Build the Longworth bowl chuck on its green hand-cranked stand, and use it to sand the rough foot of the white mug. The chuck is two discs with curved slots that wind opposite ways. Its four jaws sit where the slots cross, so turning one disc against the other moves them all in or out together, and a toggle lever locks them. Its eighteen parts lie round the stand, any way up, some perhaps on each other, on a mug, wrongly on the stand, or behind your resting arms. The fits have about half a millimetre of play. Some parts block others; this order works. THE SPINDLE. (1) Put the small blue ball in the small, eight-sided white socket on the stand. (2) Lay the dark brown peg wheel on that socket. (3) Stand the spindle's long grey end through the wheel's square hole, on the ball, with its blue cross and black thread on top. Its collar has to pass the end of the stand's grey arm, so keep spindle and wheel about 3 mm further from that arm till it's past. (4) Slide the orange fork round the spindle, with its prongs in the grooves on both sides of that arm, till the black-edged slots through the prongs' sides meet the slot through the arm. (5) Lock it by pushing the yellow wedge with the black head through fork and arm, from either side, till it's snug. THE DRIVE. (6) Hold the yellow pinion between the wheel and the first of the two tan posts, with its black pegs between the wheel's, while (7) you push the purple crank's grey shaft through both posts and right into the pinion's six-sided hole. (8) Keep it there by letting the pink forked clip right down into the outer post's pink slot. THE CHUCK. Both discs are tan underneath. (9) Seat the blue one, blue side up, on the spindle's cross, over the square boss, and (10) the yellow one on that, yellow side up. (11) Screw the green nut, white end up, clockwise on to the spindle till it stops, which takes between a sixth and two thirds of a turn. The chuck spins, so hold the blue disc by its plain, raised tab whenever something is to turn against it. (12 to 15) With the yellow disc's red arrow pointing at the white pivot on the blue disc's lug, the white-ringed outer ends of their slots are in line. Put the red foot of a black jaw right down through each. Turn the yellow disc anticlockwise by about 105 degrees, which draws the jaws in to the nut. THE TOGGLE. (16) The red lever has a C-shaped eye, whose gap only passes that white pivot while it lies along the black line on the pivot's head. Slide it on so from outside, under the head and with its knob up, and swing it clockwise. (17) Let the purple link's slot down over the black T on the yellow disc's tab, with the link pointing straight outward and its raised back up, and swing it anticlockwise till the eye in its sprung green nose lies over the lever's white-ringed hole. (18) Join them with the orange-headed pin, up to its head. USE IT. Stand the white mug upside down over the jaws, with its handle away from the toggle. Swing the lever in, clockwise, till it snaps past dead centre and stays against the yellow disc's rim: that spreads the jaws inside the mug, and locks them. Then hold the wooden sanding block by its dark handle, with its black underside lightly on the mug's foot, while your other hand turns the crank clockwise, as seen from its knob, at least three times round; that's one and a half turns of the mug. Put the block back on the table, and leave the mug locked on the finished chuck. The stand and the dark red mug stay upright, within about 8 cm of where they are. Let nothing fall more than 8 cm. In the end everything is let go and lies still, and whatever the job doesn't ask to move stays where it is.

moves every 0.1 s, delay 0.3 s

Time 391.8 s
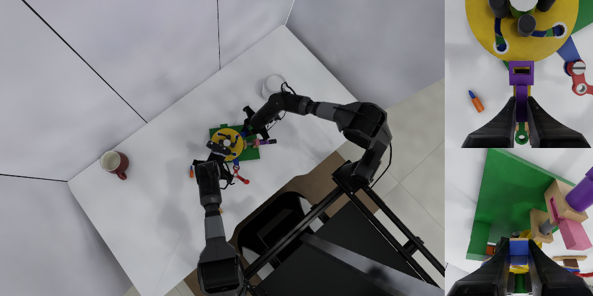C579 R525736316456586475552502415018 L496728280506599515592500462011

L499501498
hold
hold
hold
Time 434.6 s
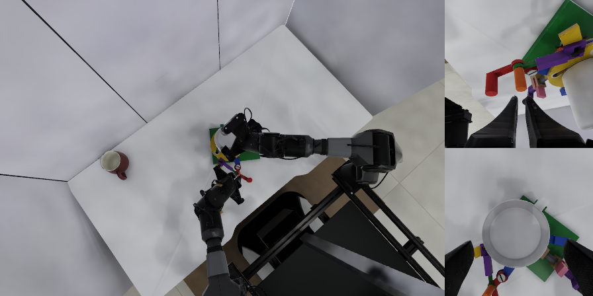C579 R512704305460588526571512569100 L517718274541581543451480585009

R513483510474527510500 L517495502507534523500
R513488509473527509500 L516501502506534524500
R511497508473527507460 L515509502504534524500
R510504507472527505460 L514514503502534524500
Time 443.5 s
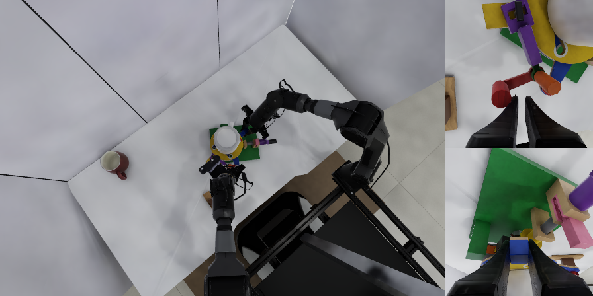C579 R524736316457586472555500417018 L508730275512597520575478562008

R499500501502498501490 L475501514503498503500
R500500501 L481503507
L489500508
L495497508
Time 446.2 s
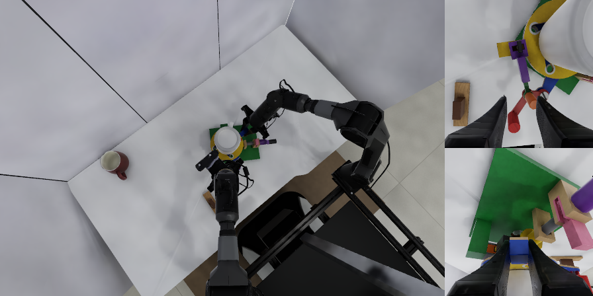C579 R524736317457586472557502418018 L506716276495597525572486568033

L507509486501495507500
L507510488500496506500
L506508490500497505500
L505507492501497504500
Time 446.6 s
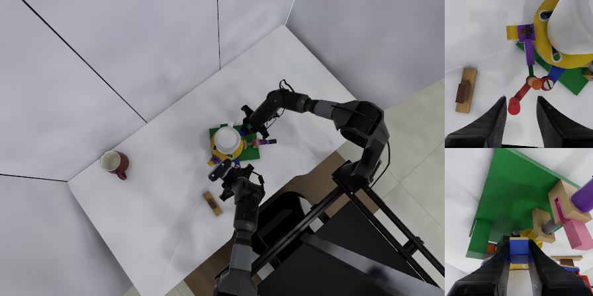C579 R524736317457586472557502418018 L510719270481595524567495574033

L505508492500498504500
L503506494500498503500
L503507494
L504509493500499503500
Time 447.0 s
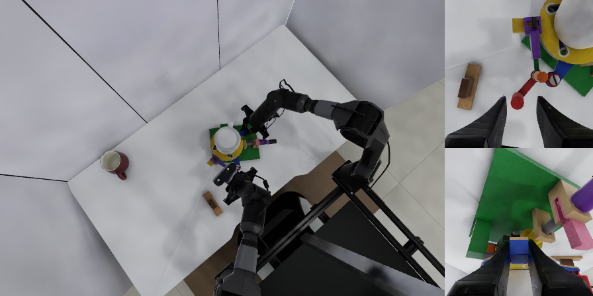C579 R524736317457586472557502418018 L512721268476594524565497576033

L504509493500499503500
L503507495
L502505497
L502505497
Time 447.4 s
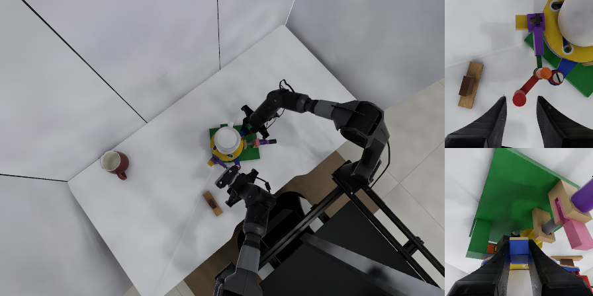C579 R524736317457586472557502418018 L513722267473593524564499577033

L502505497
L501504498
L501502499
hold
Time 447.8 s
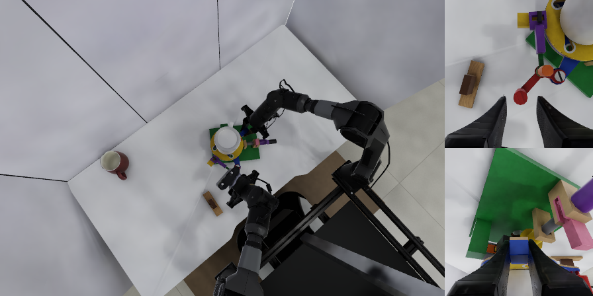C579 R524736317457586472557502418018 L513722266472593524564500577033

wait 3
L499504501
L498508503
L497511504500499500500
L496512504
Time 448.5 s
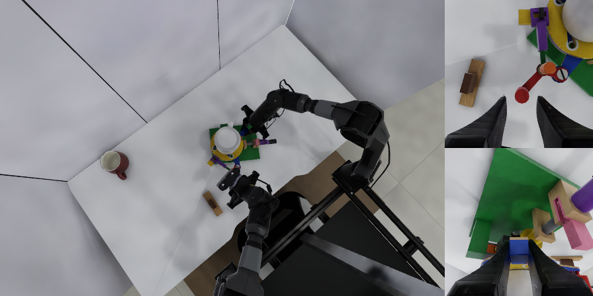C579 R524736317457586472557502418018 L513723266472593524564500577033

L495510503
L495509503501498500500
L495508502
L495508502
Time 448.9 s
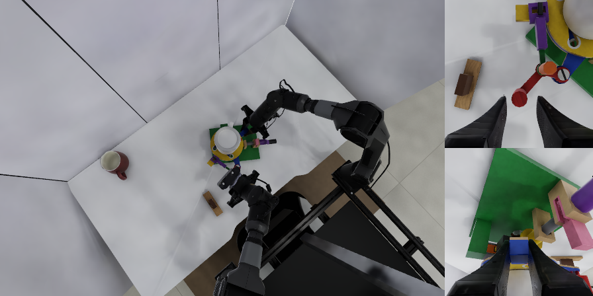C579 R524736317457586472557502418018 L513727267472593524564500577033

L495508502
L496505502
L497502501
L497500501
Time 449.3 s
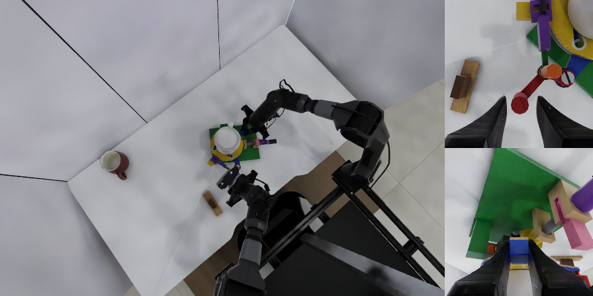C579 R524736317457586472557502418018 L512730267471593524564500577033

L497500500
L497500500
L497500500
L498500500
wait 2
L500500500500499500476
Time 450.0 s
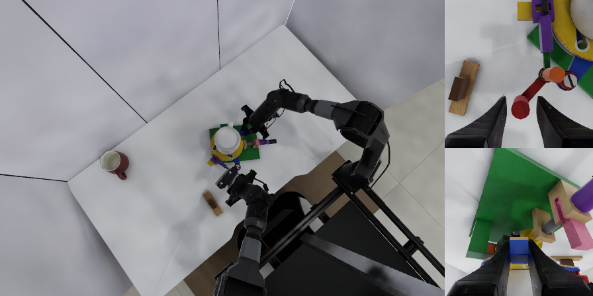C579 R524736317457586472557502418018 L512730268471593524563499578033

L500500500500499500476
L500500500500500500488
L500500500499500500492
L500500500499500500492
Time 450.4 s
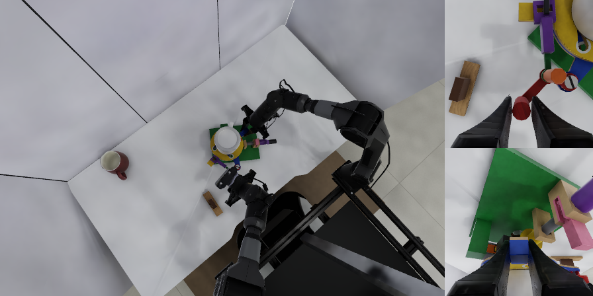C579 R524736317457586472557502418018 L512730268471593524562499578018

L500500500500500500492
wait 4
L498499501500504500490
L497499502500508500490
L494499503500513500490
L493499504500515500490
L494499503501513499490
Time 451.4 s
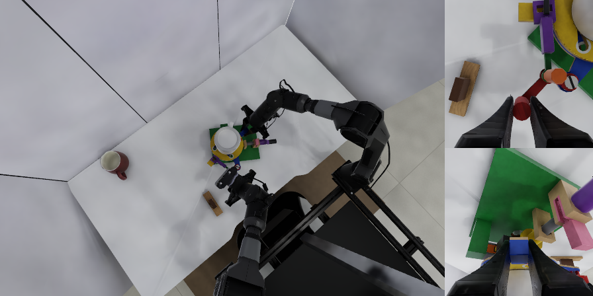C579 R524736317457586472557502418018 L511730268471593524565500576018

L494499504501514499490
L493499504501515499490
L494499504501514500490
L494499505501514500490
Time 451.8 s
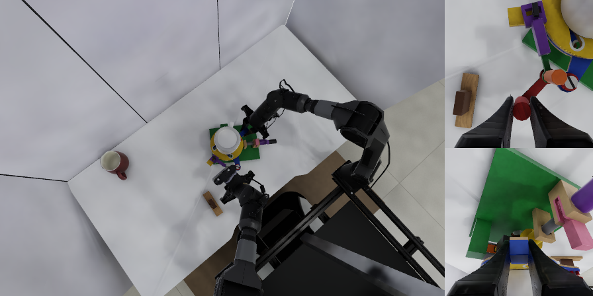C579 R524736317457586472557502418018 L509730269476593528577500564018

L494499506501515500490
L494498506501515500490
L495498506502515500490
L495499507502515500490
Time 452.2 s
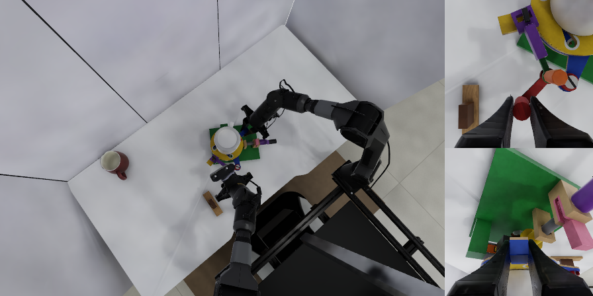C579 R524736317457586472557502418018 L507730270480593530584500554018

L495498507502514500490
L495498507502515500490
L496499508502515500490
L496498508502514500490
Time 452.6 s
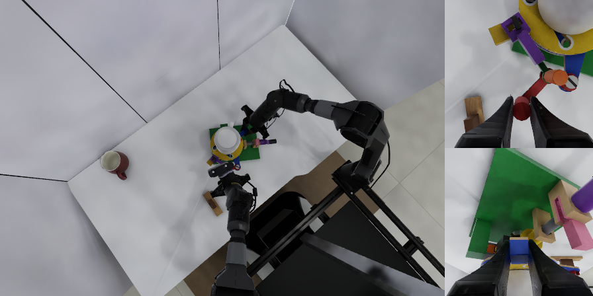C579 R524736317457586472557502418018 L505730272485593533592500540018

L496498508501515500490
L497498509501516500490
L497498509501515501490
L498498509501515501490
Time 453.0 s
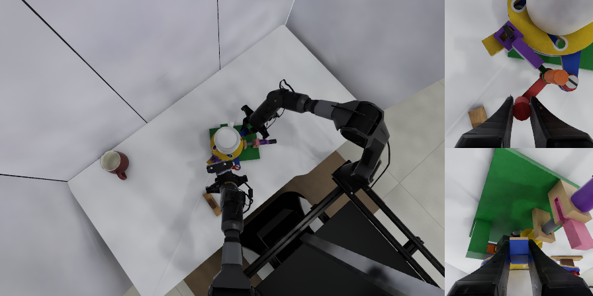C579 R524736317457586472556502417018 L503730273491593535597500526018

L498499510501516501490
L498499509501516501490
L498499509501516500490
L498499510501516500490
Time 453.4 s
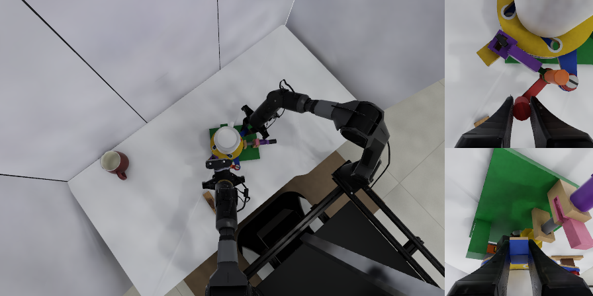C579 R524736316457586472556501417018 L502730275497593536599499510018

L499499509501515501490
L500498509501515501490
L500498510501515500490
L499499509500514500490
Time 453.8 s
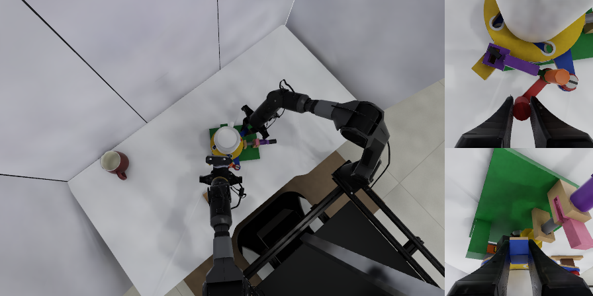C579 R524736316457586472556502417018 L501730278503593536600499494018

L500499508500514500490
L500498509500514500490
L500498508500512499490
L500499508500513499490
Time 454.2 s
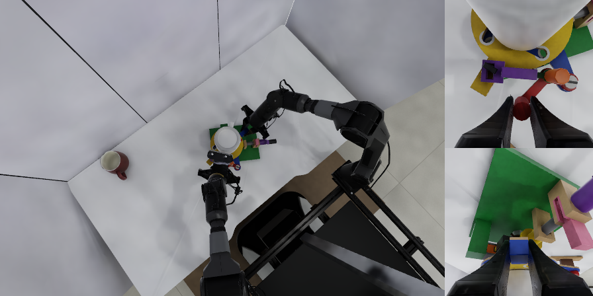C579 R524736317457586472557502418018 L501730280508593536597500477018

L501499508500513499490
L501498508500512499490
L501499507500511499490
L501499507500511499490
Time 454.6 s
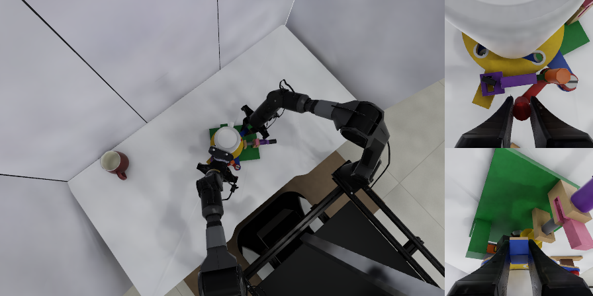C579 R524736317457586472557502418018 L501730283514593534592500462018

L502499506500508499490
L502499504501506500490
L502499504502504500490
L502499504502503501490
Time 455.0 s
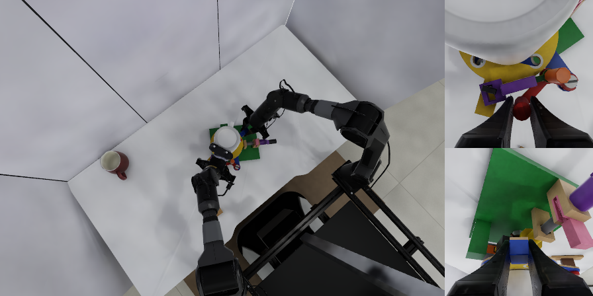C579 R524736316457586472555501417018 L500730284519593531588498453018

L502499504502503501490
L502499504502503501490
L502499504502503501490
L502499504501503501490
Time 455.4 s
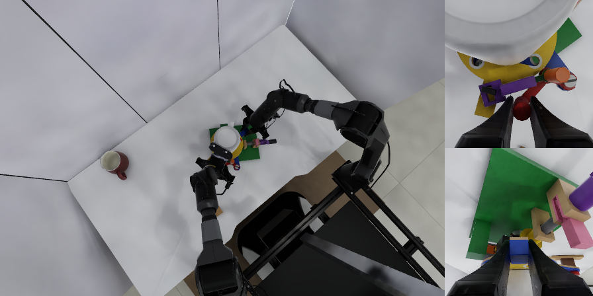C579 R524736316457586472555501417018 L500730284519593531588498453018

L501499502
L501499500501501500490
L500499498500500500490
L500499497
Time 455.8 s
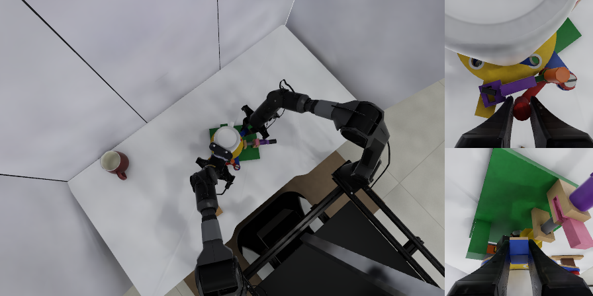C579 R524736316457586472556501417018 L501730284519593531587498452018

L500499497500499500514
L500499497500499500511
L499499498500498500507
R500500499498503499490 L499499497499496499500
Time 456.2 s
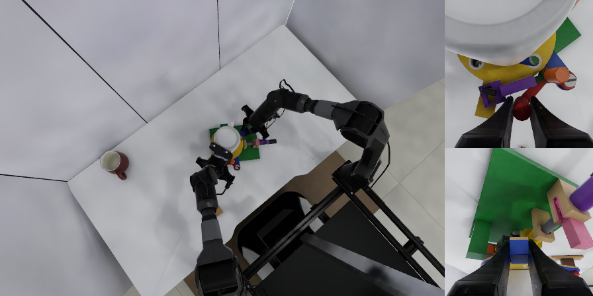C579 R524736317457586472557502418018 L501730284520593530587498450020

R500500499498503499490 L499499497499496499500
R500500499498503499490 L499499497499496499500
R500500499498502499490 L499499497
R500500499498502499490 L499499497
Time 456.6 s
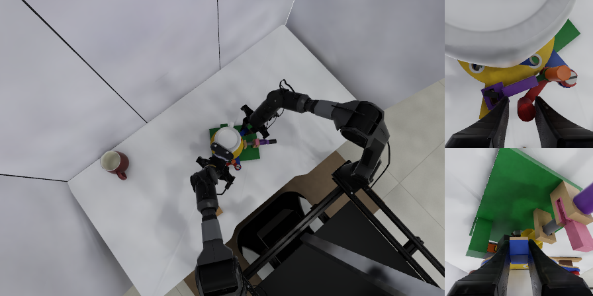C579 R524736317456586473558504419018 L501730284519593531586499450028

L500499498
L500499498
hold
L500498500
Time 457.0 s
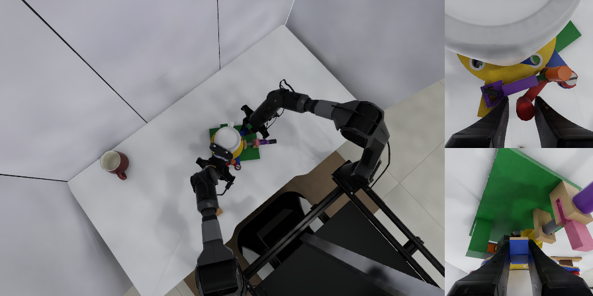C579 R524736317457586472558503418018 L501730284519593531588498452028

L500498500
hold
hold
hold
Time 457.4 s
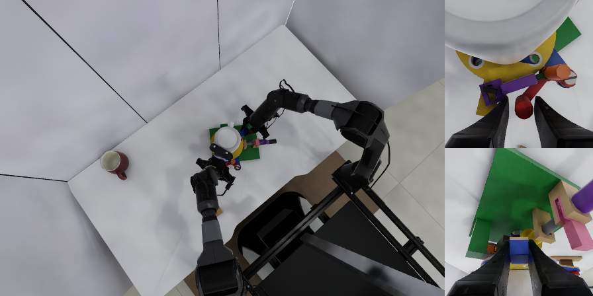C579 R524736317457586472557502418018 L501730284519593531588498452028

hold
L499496499
L498492498
R500500500500500500515 L496483495
R500500500500500500515 L495477493
R501498502500500500511 L495477492502497499500
R503494502 L496480491503494498500
R507487505 L498489489505488496500
R511480507 L500496487507482494500
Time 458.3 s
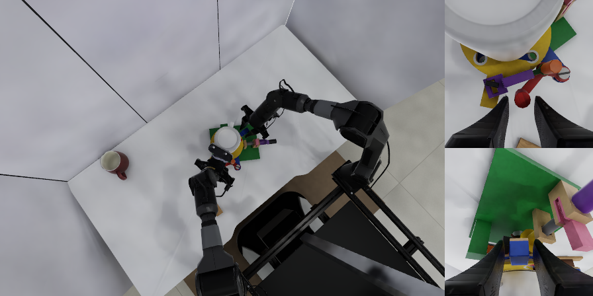C579 R524736317457586472557502418032 L500724281519593531588498452028

R517475507500501500500 L500500484511475492500
R521475507499503500500 L499500482514469491500
R527481502497507498500 L497503479516464491500
R534489497495510497500 L496506477516461490500
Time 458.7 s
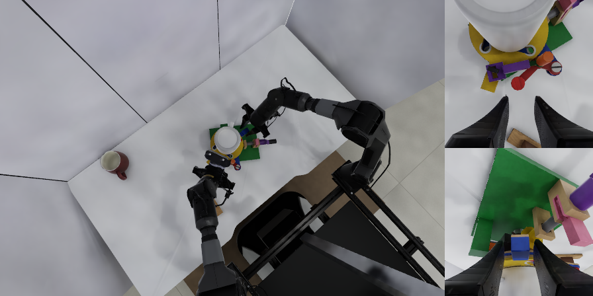C579 R526732318456585472556502417032 L499721276517590539594497466028

R547495491491516495500 L495512473516460491500
R555496488490521495500 L496517470515459492500
R559498483488525495500 L494525464512460496500
R560499480488528496500 L492531460510461499500
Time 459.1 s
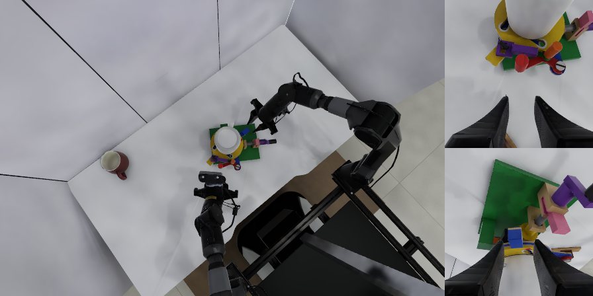C579 R535728319456586473547497412032 L499724267506581558599490505028

R548501483490523497500 L490535458505467506500
R535501486493517498500 L488535457502472512500
R518500492496510500500 L488528466499481514500
R509499496499505500500 L488520474498488514500
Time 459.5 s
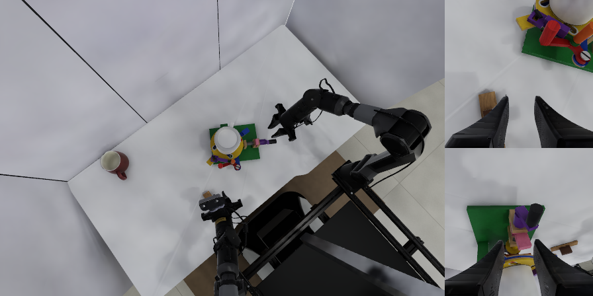C579 R554728313454585475520483404032 L499734253482575564589485543028

R504498498 L491509487499494510500
R503498498 L494504494500497506500
R503499498 L495502497500498503500
R503499498 L496502497
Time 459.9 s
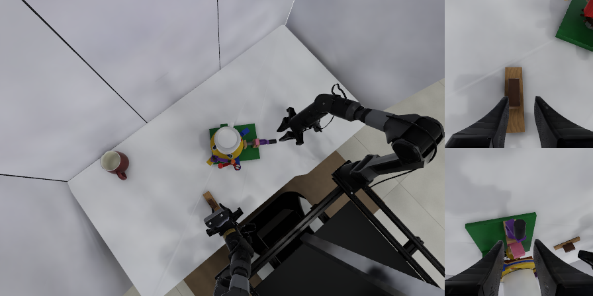C579 R557728311453585476512480403032 L497741245463572558583497556028

R503499498 L497502497
R502500499 L497502497
L497502498
L498501499
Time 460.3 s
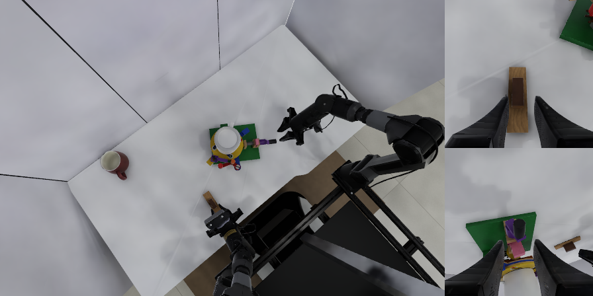C579 R558728311453585477512480403032 L496741244461571558582498557028

hold
hold
hold
R497504499 L498503502
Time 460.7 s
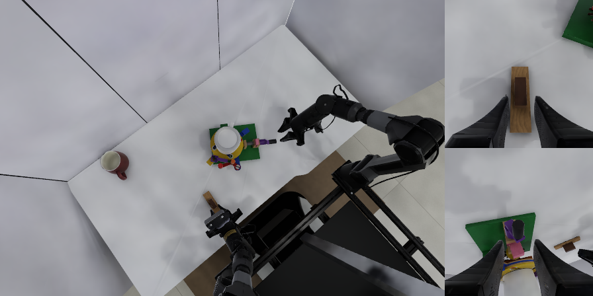C579 R558728311453585477512480403032 L496741244460571558582499557028

R494508498 L497505504
R490514495 L495509509
R489519493 L493510512
R489521492 L494510514
R492516494 L497505513
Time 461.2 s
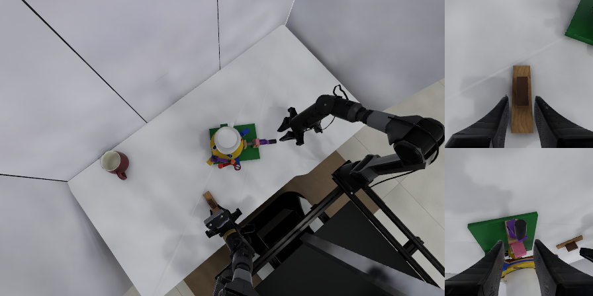C579 R557729311452585478510481402032 L495743244459572556581500558028

R493513495 L498504513
R494512494 L498504512
R494512494 L497504512
R494512494 L498504512
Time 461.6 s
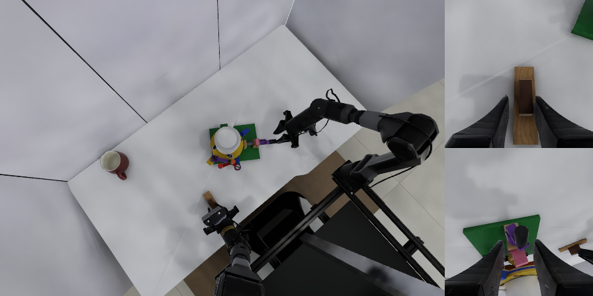C579 R554734310452585479510481402032 L493747246459572556582501558028

R495512494 L498503511
R496511494 L498503511
R496511494 L498502511
R497509495 L499501509
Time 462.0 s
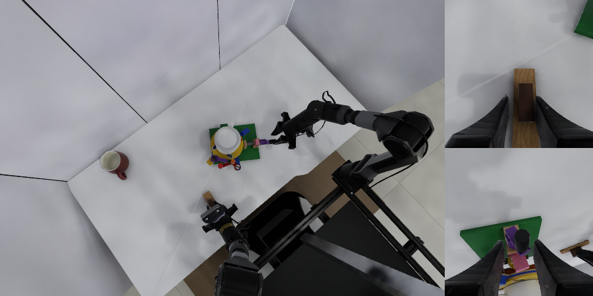C579 R553736309452585479510481402032 L492749248460572556582501558028

R498507495 L500499508
R499505495 L500498507
R499504495 L500498506
R499505496 L500498506
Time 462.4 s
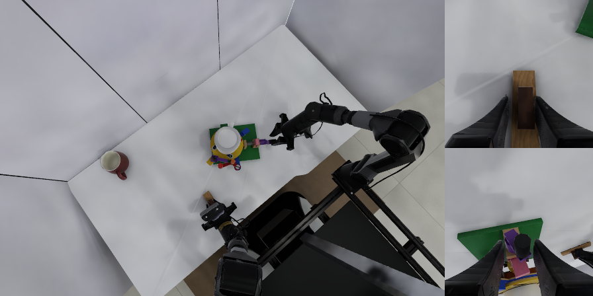C579 R552738309451585479510481402032 L491750249460572556582501558028

R499504496 L500498506
R500503497 L500498505
R500502498 L500499503
hold
